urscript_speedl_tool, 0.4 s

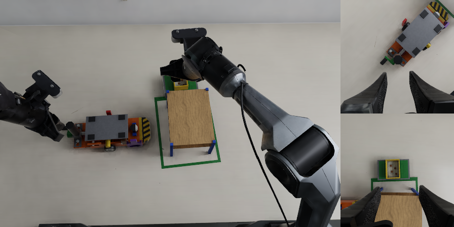R 55 675 425, -3 91 41, 99 -1 11, 64. L -296 677 278, 18 96 20, 75 -1 -66, 37. Camera 850, 0 91 41, 100 0 0

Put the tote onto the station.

speedl(in_tool([0.000, 0.000, 0.000, 0.00, 0.00, 0.00]), a=5) # right
rq_move(91) # right
speedl(in_tool([0.000, 0.000, 0.000, 0.00, 0.00, 0.00]), a=5) # left
rq_move(161) # left
